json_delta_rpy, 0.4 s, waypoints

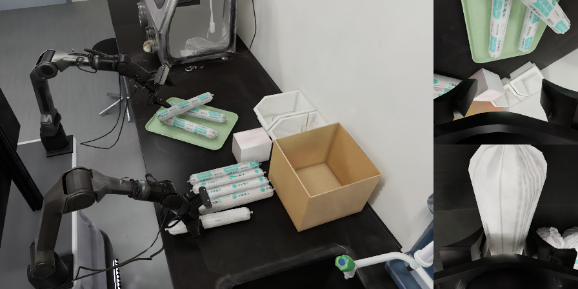R 470 -260 29, 43 1 -90, 2 100 2, 41. L 485 225 226, 67 -8 -74, 49 80 35, 75. Camera 336 -886 1039, 21 68 -70, 96 -29 0

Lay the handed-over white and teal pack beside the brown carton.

{"right": {"position": {"x": 24.5, "y": -2.1, "z": -5.0}, "rotation": {"roll": -1.5, "pitch": -5.7, "yaw": 1.5}, "grip": 0.30}, "left": {"position": {"x": 6.4, "y": 43.1, "z": -51.2}, "rotation": {"roll": -4.2, "pitch": 9.3, "yaw": 15.7}, "grip": 0.84}}
